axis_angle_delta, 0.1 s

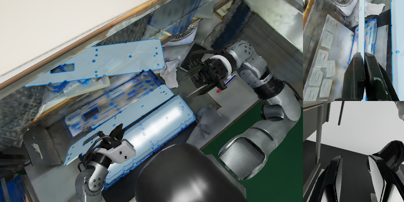R 188 -136 370, 6 100 8, -96 7 -25, 31. L 249 34 199, 46 -78 -42, -75 -8 -66, 2. Camera 118 19 718, 26 -20 -94, -62 -79 0

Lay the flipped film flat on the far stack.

right position: 0.0 0.0 0.0; rotation: -0.04 -0.96 0.28 0.1; gripper: 3.1
left position: 2.6 -1.2 -2.8; rotation: 0.77 -0.63 0.12 4.3; gripper: 0.0
